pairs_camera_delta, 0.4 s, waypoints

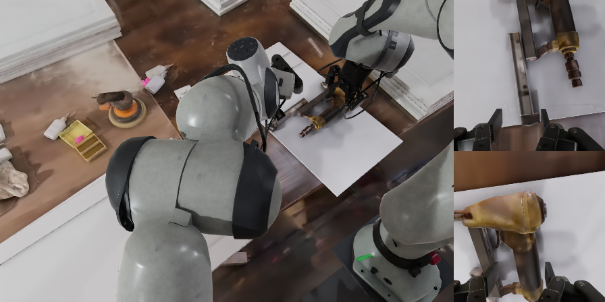R 334 -147 1108, -18 58 80, 53 74 -42, 61. L 140 -114 1083, 31 31 90, 50 75 -43, 51. Camera 962, 0 -50 -87

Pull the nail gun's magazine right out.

R: position x=+2 y=-19 z=-48 rotation rx=-0.2 ry=-0.1 rz=-0.4 grip=-1 | L: position x=+2 y=-27 z=-29 rotation rx=-1.2 ry=-1.2 rz=-0.4 grip=+1
